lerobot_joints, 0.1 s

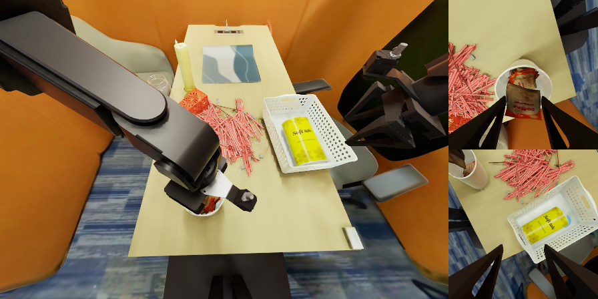R joints -103 78 102 -129 -92 15 67, 400 -245 220, 16 34 -93, 91 -42 0, 69. L joints 96 -21 -116 137 75 -3 -70, 310 66 121, -1 1 -100, -87 50 1, 59. Torso joints 120. Base. Camera 221 24 444, 51 -2 -86, -2 -100 1
{"right_j1.pos": -103.3, "right_j2.pos": 78.3, "right_j3.pos": 102.3, "right_j4.pos": -129.2, "right_j5.pos": -92.4, "right_j6.pos": 14.6, "right_j7.pos": 66.9, "right_grip.pos": 69, "left_j1.pos": 95.9, "left_j2.pos": -20.6, "left_j3.pos": -116.3, "left_j4.pos": 136.6, "left_j5.pos": 75.4, "left_j6.pos": -2.6, "left_j7.pos": -69.8, "left_grip.pos": 59, "t1.pos": 119.9, "forward.pos": 0.0, "left.pos": 0.0, "turn_left.pos": 0.0}

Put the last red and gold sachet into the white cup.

{"right_j1.pos": -103.3, "right_j2.pos": 78.3, "right_j3.pos": 102.3, "right_j4.pos": -129.2, "right_j5.pos": -92.4, "right_j6.pos": 14.6, "right_j7.pos": 66.9, "right_grip.pos": 68, "left_j1.pos": 95.3, "left_j2.pos": -20.4, "left_j3.pos": -116.8, "left_j4.pos": 136.4, "left_j5.pos": 74.5, "left_j6.pos": -2.5, "left_j7.pos": -69.7, "left_grip.pos": 55, "t1.pos": 119.9, "forward.pos": 0.0, "left.pos": 0.0, "turn_left.pos": 0.0}
